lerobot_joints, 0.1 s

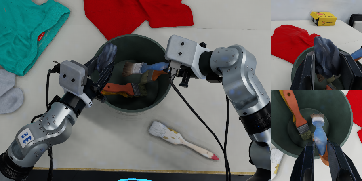R joints -86 -51 44 12 30 47 66, 364 -56 176, 21 65 -73, 98 -20 10, 16. L joints -34 48 -4 -34 -80 41 29, 353 85 203, 87 -47 -15, -44 -87 21, 30. Camera 92 17 842, 30 0 -95, 5 -100 2
{"right_j1.pos": -86.2, "right_j2.pos": -51.1, "right_j3.pos": 44.3, "right_j4.pos": 12.2, "right_j5.pos": 29.8, "right_j6.pos": 47.5, "right_j7.pos": 65.9, "right_grip.pos": 20, "left_j1.pos": -33.7, "left_j2.pos": 48.0, "left_j3.pos": -3.8, "left_j4.pos": -33.6, "left_j5.pos": -80.0, "left_j6.pos": 41.1, "left_j7.pos": 29.3, "left_grip.pos": 37}

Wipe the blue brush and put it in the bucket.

{"right_j1.pos": -90.4, "right_j2.pos": -46.3, "right_j3.pos": 50.6, "right_j4.pos": 22.6, "right_j5.pos": 25.4, "right_j6.pos": 46.7, "right_j7.pos": 70.5, "right_grip.pos": 0, "left_j1.pos": -34.2, "left_j2.pos": 48.3, "left_j3.pos": -2.8, "left_j4.pos": -34.7, "left_j5.pos": -80.8, "left_j6.pos": 40.9, "left_j7.pos": 30.4, "left_grip.pos": 0}
